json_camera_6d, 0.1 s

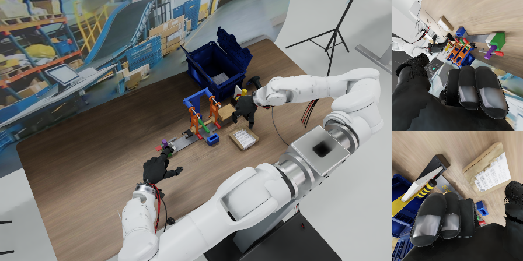R 236 -42 1305, 11 83 55, 73 31 -61, 67, tips -39 -102 194, -31 -189 195, -19 -128 102, 4 -122 105, 16 -120 95. L -85 122 1068, 84 -20 51, -44 -80 40, 64, tips -37 96 196, -36 178 201, -21 118 118, -1 114 120, 10 115 110. Camera 1187, 0 -53 -85
{"right": {"position": [0.236, -0.042, 1.305], "rotation": [0.679, -0.468, 0.565, 0.726, 0.312, -0.613], "gripper": 0.067, "thumb": [-0.039, -0.102, 0.194], "index": [-0.031, -0.189, 0.195], "middle": [-0.019, -0.128, 0.102], "ring": [0.004, -0.122, 0.105], "little": [0.016, -0.120, 0.095]}, "left": {"position": [-0.085, 0.122, 1.068], "rotation": [-0.331, 0.561, 0.759, -0.437, -0.804, 0.404], "gripper": 0.064, "thumb": [-0.037, 0.096, 0.196], "index": [-0.036, 0.178, 0.201], "middle": [-0.021, 0.118, 0.118], "ring": [-0.001, 0.114, 0.120], "little": [0.010, 0.115, 0.110]}}

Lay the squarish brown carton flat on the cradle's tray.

{"right": {"position": [0.234, -0.035, 1.318], "rotation": [0.707, -0.434, 0.559, 0.700, 0.313, -0.642], "gripper": 0.069, "thumb": [-0.038, -0.102, 0.194], "index": [-0.031, -0.189, 0.195], "middle": [-0.019, -0.128, 0.102], "ring": [0.004, -0.122, 0.105], "little": [0.016, -0.120, 0.095]}, "left": {"position": [-0.085, 0.122, 1.068], "rotation": [-0.330, 0.561, 0.759, -0.437, -0.803, 0.404], "gripper": 0.066, "thumb": [-0.037, 0.096, 0.196], "index": [-0.036, 0.178, 0.201], "middle": [-0.021, 0.118, 0.118], "ring": [-0.001, 0.114, 0.120], "little": [0.010, 0.115, 0.110]}}
